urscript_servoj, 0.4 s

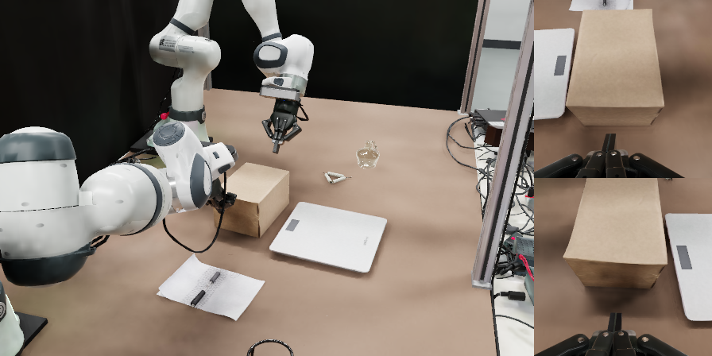R joints -34 68 76 -134 -98 149 21, 332 -44 128, 8 57 -82, 99 -12 1, 0. L joints 83 32 -95 -154 -6 154 92, 381 307 145, -9 -57 -82, -99 15 0, 0. Camera 779 -1181 852, -24 85 -46, 96 28 0
servoj([-0.5930, 1.1795, 1.3313, -2.3430, -1.7028, 2.5967, 0.3732]) # right
rq_move(255) # right
servoj([1.4420, 0.5567, -1.6503, -2.6965, -0.1059, 2.6906, 1.6119]) # left
rq_move(255) # left

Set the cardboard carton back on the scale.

servoj([-0.5375, 1.1767, 1.3554, -2.2991, -1.6688, 2.5635, 0.4219]) # right
